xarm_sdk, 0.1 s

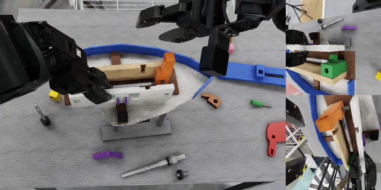R 565 -84 289, 27 61 -74, -2 78 63, 73. L 435 13 239, 4 -50 -87, 100 7 0, 13. Camera 153 3 867, 40 -10 -91, -6 -99 8
right.set_servo_cartesian([565.4, -83.8, 288.6, 139.7, 12.7, 170.7])
right.set_gripper_position(610)
left.set_servo_cartesian([434.8, 13.3, 239.1, 179.9, 29.8, 94.2])
left.set_gripper_position(109)

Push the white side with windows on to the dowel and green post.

right.set_servo_cartesian([565.3, -83.8, 288.5, 139.7, 12.7, 170.7])
right.set_gripper_position(614)
left.set_servo_cartesian([439.7, 15.0, 235.9, 179.8, 29.8, 94.3])
left.set_gripper_position(0)
